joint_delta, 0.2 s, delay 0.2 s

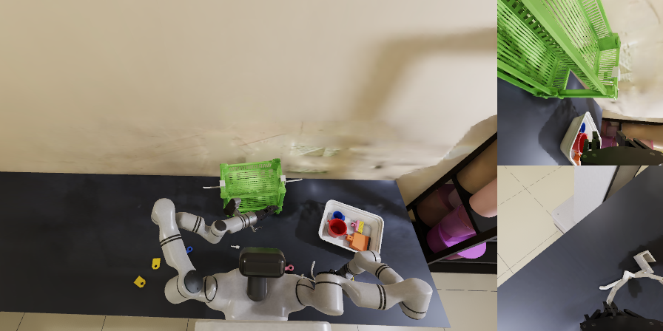R joints -8 41 -124 -112 -88 -55 51, 97 -364 84, -10 19 -98, 66 75 8, 5. L joints -79 -64 156 127 163 40 3, 354 -74 309, 50 -70 -51, 24 -46 86, 34. Camera -126 14 1422, 54 2 -84, 3 -100 -1

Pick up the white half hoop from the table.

R500500500500500500500495 L474531561503519374661501
